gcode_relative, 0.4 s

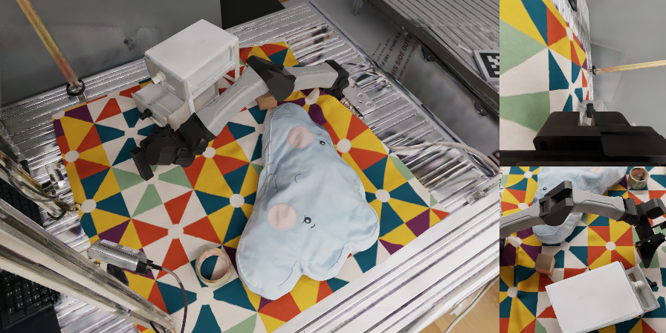R 582 -111 73, 38 -87 -32, -5 -36 93, 0. Camera 628 540 869, -25 -44 -87, -87 49 1

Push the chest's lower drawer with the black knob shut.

G91 G1 X-48.8 Y-16.0 Z-0.1 A8.2 B3.3 C-5.3 S0.0
